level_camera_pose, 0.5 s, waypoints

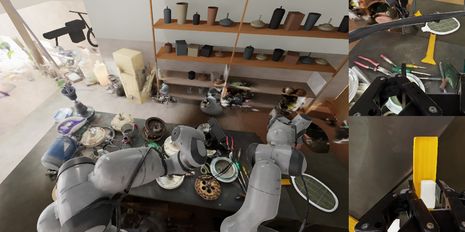R 768 1015 665, -2 100 1, 71 0 70, 33. L 274 714 481, 80 57 20, 24 0 -97, 61. Camera 1111, 0 71 71, 100 0 0
R692754416498600501571500570033 L569678370580557520524500403061

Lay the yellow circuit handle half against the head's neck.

R680766418497600503582500558000 L569678370579557521525500403061
